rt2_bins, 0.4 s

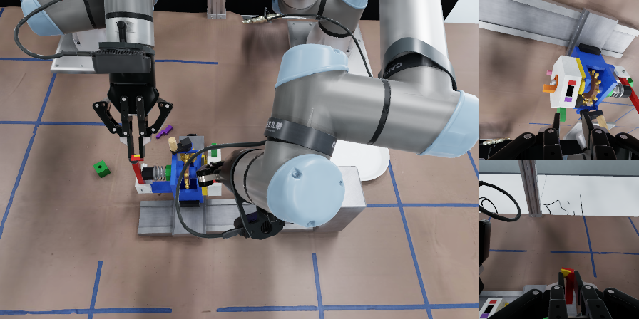R 561 -130 273, 76 1 -65, 3 -100 1, 16. L 565 19 229, -52 -30 -80, 34 -93 12, 28. Camera 869 17 792, -49 6 -87, 2 100 5

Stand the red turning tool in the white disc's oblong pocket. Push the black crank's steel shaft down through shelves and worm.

0 130 145 125 128 128 128 255 137 144 131 123 121 118 174
